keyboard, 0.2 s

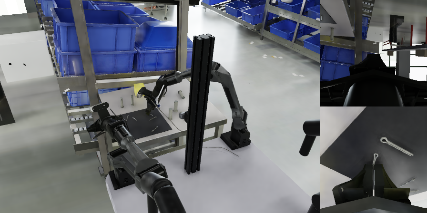R -64 852 1199, -36 93 13, -33 0 -94, 1. L -273 736 965, -48 42 77, -84 3 -54, 0. Camera 870, 0 56 83, 100 0 0

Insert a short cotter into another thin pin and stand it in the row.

R> w1 x1
